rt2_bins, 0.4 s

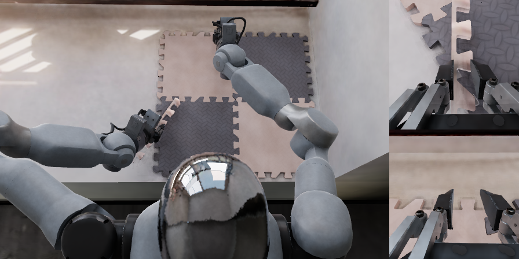R 788 -84 65, 80 -1 -60, -1 -100 0, 36. L 409 143 43, 55 -34 -76, -53 -85 -1, 23. Camera -20 21 1234, 32 0 -95, 1 -100 0

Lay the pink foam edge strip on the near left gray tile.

0 128 128 128 128 128 128 158 121 43 129 127 128 92 255
